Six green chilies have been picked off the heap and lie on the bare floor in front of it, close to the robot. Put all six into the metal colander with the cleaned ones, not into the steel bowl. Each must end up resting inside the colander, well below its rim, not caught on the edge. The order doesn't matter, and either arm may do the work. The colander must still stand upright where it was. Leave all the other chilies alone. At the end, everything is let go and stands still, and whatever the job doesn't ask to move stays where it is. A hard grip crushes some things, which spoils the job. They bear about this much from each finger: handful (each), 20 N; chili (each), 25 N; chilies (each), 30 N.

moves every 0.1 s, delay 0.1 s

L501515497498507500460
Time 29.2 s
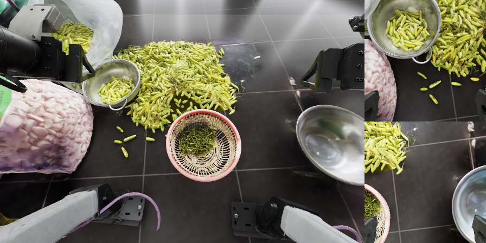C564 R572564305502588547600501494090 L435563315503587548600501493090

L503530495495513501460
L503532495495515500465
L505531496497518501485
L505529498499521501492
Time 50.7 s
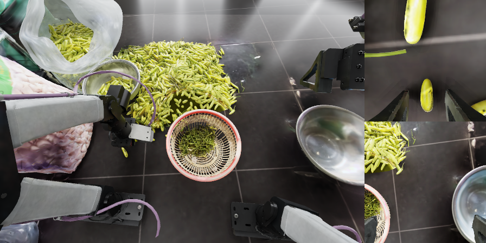C564 R572564305502588547600501494090 L447640299500600499498499400033

L500500501500500500475
L500500501500500500475
L500500501500500500487
hold
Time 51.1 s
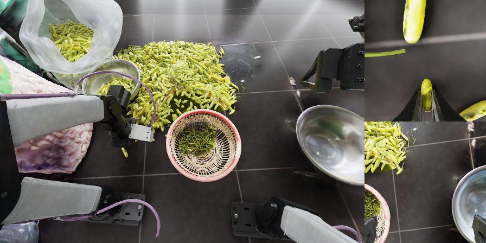C564 R572564305502588547600501494090 L446640299499600498498498400009

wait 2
L499492502501498500500
L497484504501496499500
L493464510501490499500
L489446516501485498500
L490454513501487498500
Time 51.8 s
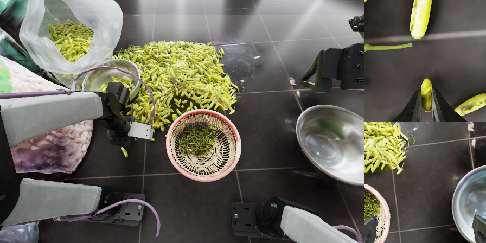C564 R572564305502588547600501494090 L445633303500600500504500400009

L494472501499491498500
L499492487495496498500
L500497486495498498500
L500497492498498498500
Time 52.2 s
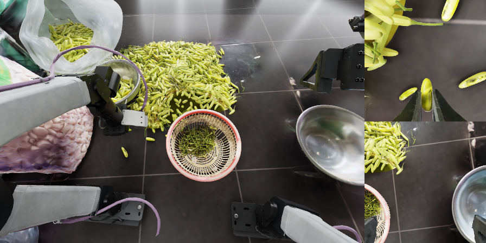C564 R572564305502588547600501494090 L444627305500600500510500400009

L501497494
L501497496
L501497497
L500499498
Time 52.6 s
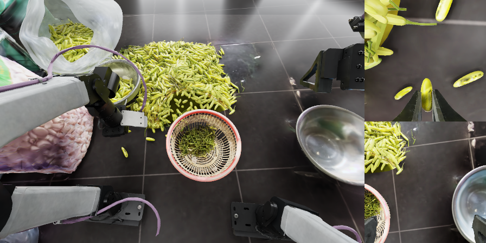C564 R572564305502588547600501494090 L444626304501600499511499401009

hold
hold
hold
hold
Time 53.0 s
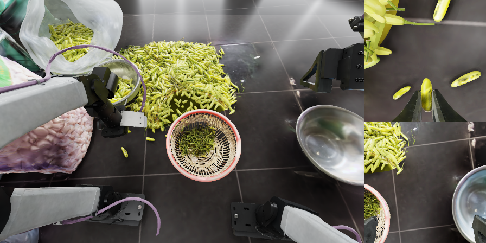C564 R572564305502588547600501494090 L444626303501600499512499401009

hold
L493480510500494499500
L487459520501487498500
L480444534501480498500
L478441541501478497500
L480461535497480496500
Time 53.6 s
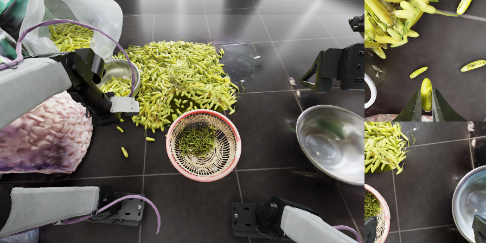C564 R572564305502588547600501494090 L438610314503600506528505404009

L482477528494482496500
L484486526494483496500
L490491519496488497500
L489497525498488498500
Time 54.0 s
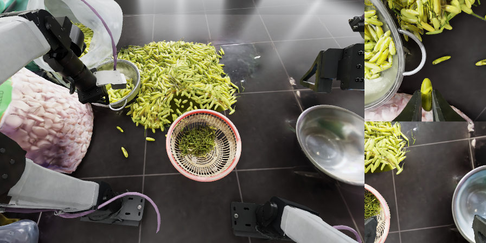C564 R572564305502588547600501494090 L431604324505600504545501411009

L488503530498487497500
L484506541499485497500
L487506534500488498500
L490512531501488499500
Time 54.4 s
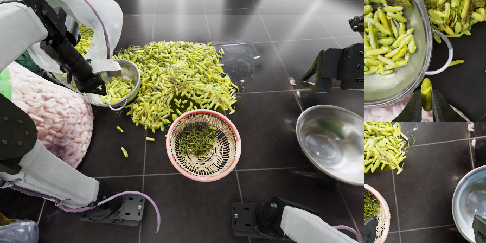C564 R572564305502588547600501494090 L427605334507600504556499417009

L491516532501487499500
L488523541502485498500
L489520536502488499500
L490524534503488499500
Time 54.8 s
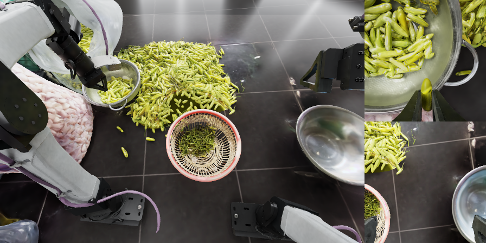C564 R572564305502588547600501494090 L424610342508600503566497425009

L492526534503488500500
L492530539504487500500
L492527535504489500500
L494525530504489500500
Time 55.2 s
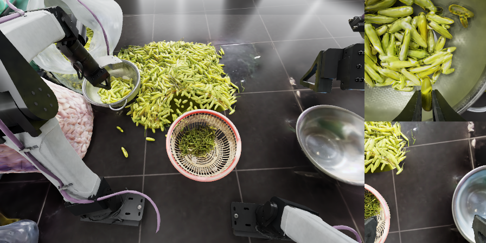C564 R572564305502588547600501494090 L422618348508600504573496432009

L495521526504490501500
L495519526504491501500
L496520524504493501500
L497518522503494501500
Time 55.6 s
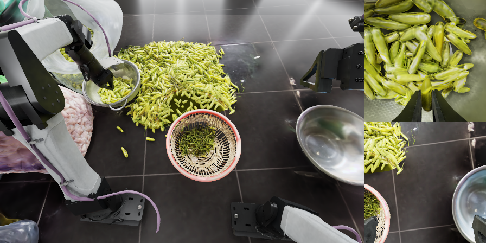C564 R572564305502588547600501494090 L422624352508600505579497439009

L497515520503495501500
L497514519503496501500
L498513518503497501500
L498513517503497501500
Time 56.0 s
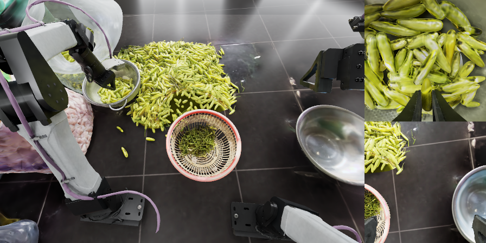C564 R572564305502588547600501494090 L421627354508600505582497442009

L498513517503497501500
L499511516503498501500
L499509515502498501500
L499507513
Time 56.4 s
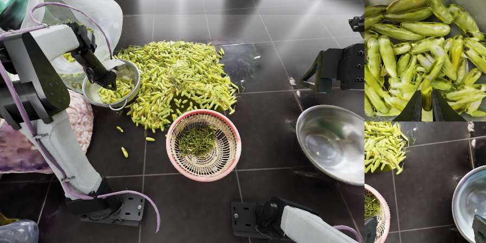C564 R572564305502588547600501494090 L421629355508600506583497445009

L499506513
L500506510
L500507510
L500506508
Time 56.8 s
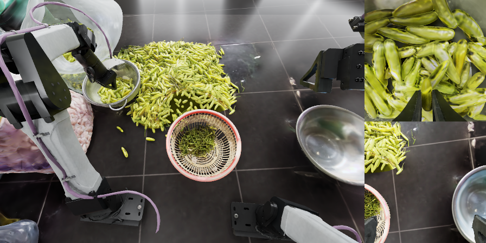C564 R572564305502588547600501494090 L420629357508599507584497445009

L500504506
L499501504
L499499503
hold
